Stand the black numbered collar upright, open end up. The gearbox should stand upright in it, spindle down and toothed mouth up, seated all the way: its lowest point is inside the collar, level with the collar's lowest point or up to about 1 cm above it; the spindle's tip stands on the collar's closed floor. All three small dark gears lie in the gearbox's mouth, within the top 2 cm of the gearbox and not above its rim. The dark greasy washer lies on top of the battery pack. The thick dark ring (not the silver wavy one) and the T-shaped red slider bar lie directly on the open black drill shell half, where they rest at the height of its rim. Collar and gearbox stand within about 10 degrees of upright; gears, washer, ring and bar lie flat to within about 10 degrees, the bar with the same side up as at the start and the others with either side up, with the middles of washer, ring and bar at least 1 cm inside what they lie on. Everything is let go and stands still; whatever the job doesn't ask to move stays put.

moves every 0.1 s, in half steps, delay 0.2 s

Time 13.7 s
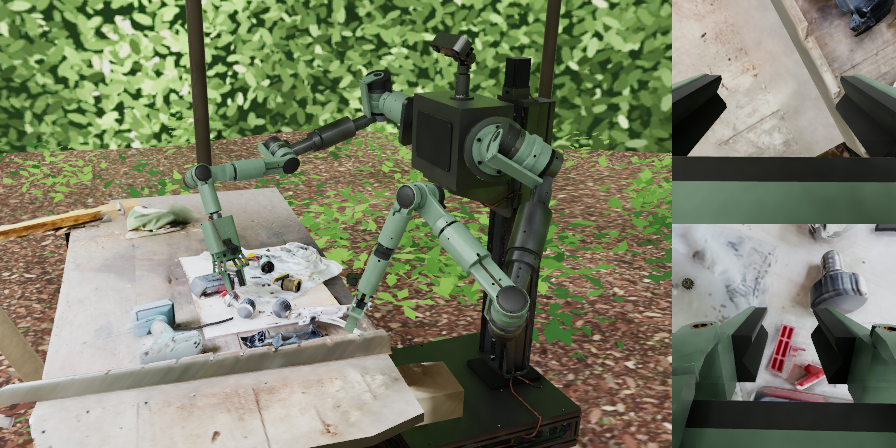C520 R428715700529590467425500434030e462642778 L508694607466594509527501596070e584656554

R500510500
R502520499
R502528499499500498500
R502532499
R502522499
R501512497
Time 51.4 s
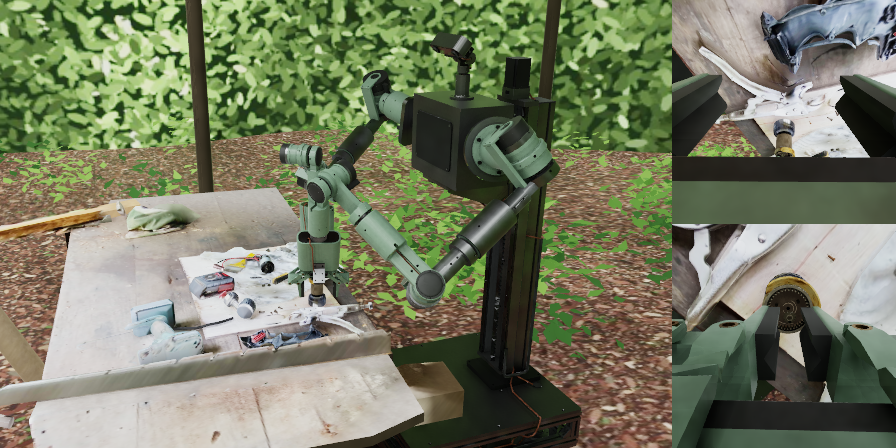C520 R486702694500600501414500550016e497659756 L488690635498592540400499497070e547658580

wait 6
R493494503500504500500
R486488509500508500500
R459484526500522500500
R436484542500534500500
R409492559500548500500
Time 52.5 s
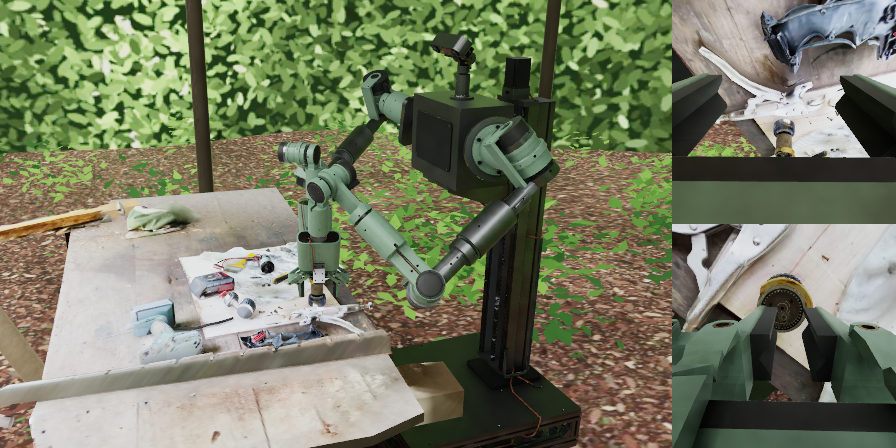C520 R484700695501600501416500555018e495658757 L488690635498592540400499497070e547658580

R393498569500556500500
R389502573500560500500e445504551
R388504572501560502500e446500550
R403520562501550502500
R420534552500540500500
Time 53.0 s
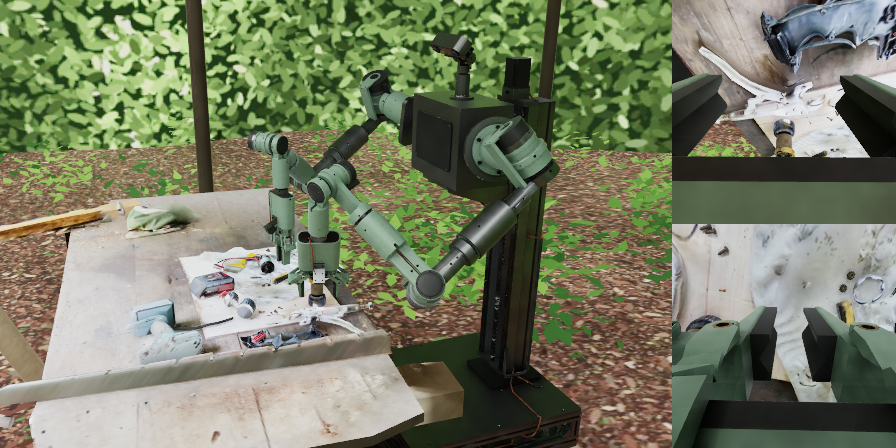C520 R459698710500600500451500587018e484659766 L488690635498592540400499497070e547658580

R454556533500524500500
R477572518500512500500
R493566508
R499552503
R501530502
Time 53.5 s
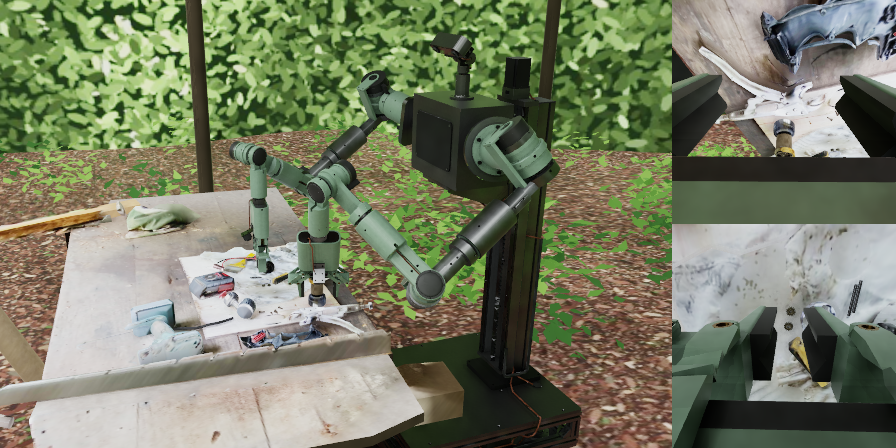C520 R444710720499600500475500597018e481663775 L488690635498592540400499497070e547658580

R501514502
R500504500
hold
hold
hold
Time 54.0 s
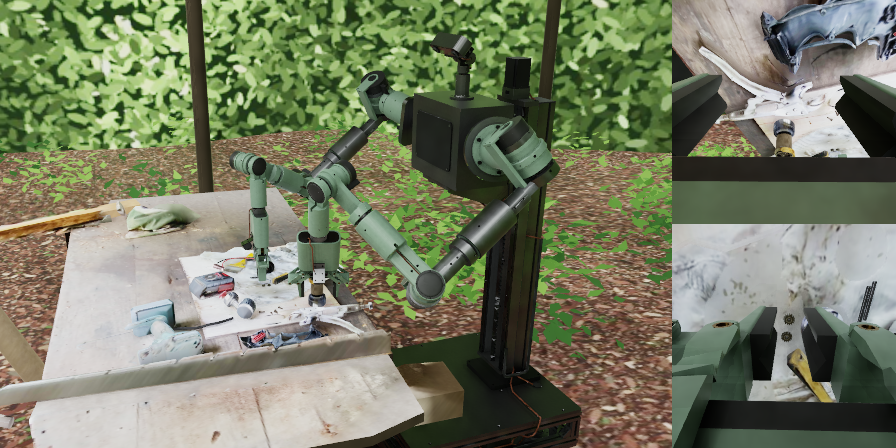C520 R444716720499600500476500597018e482666777 L488690635498592540400499497070e547658580

R501510502
R501520502
R503528501
R503532501
R503524501
R500514500
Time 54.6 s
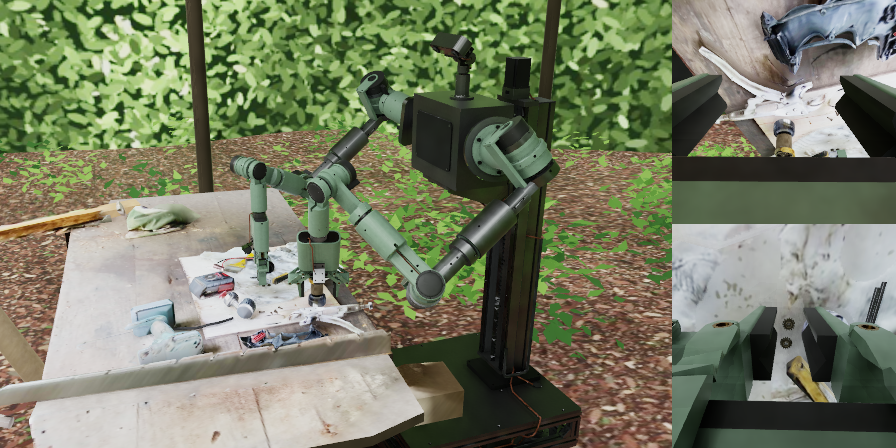C520 R444720720499600500476500597018e483667778 L488690635498592540400499497070e547658580

R500506500502500499483
R500502500502500499482
R498498501500500500489
R506502495
hold
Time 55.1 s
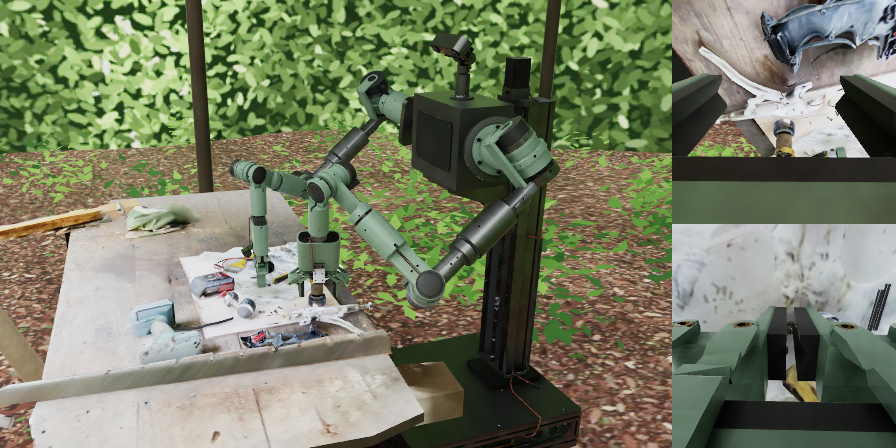C520 R444722721499600501477499597005e484668778 L488690635498592540400499497070e547658580

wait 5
R500488500
R500476500
R498450501
R498430501
R503418496
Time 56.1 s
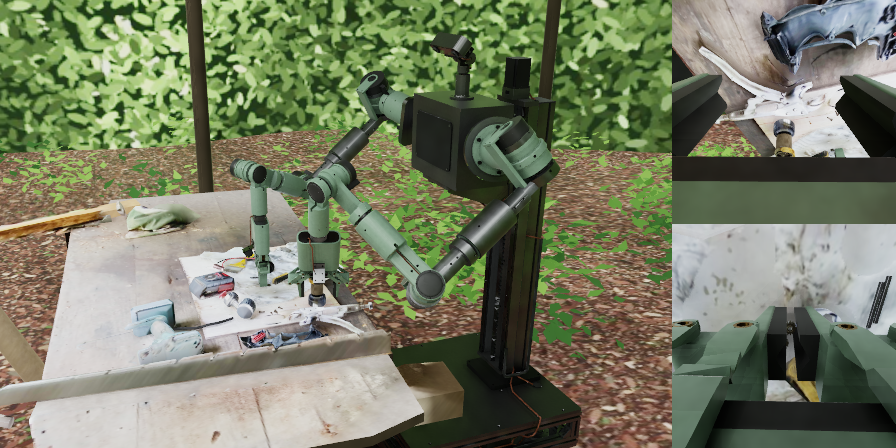C520 R445720721500600501476499597005e484667777 L488690635498592540400499497070e547658580

R509416491
R534434473500498500496
R555454458500496500496
R581478441500494500496
R593494431498492501496
